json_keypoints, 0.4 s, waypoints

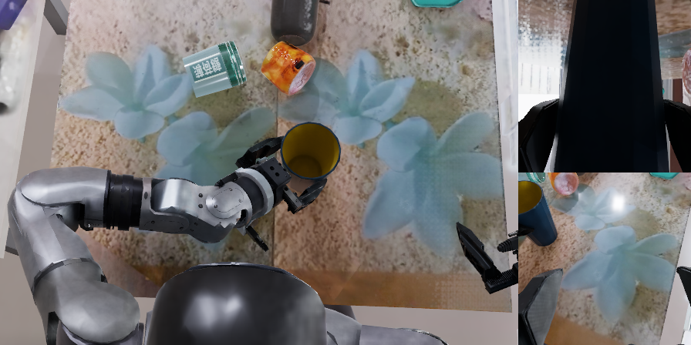R 171 -268 198, 73 34 -59, 41 -91 -3, 81. L 254 -53 78, 58 -62 -53, 72 69 0, 70. Camera 19 -9 897, 26 2 -97, 7 -100 0
{"right": {"points": [83.4, -308.5, 269.1, 150.1, -221.3, 199.0, 191.4, -313.9, 196.4]}, "left": {"points": [184.2, 20.9, 141.6, 286.8, -21.8, 77.8, 221.6, -83.9, 78.1]}}

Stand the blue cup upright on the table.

{"right": {"points": [83.4, -308.5, 269.1, 150.1, -221.4, 199.0, 191.4, -313.9, 196.5]}, "left": {"points": [178.8, 17.5, 130.6, 285.1, -24.0, 67.7, 210.3, -92.4, 68.2]}}
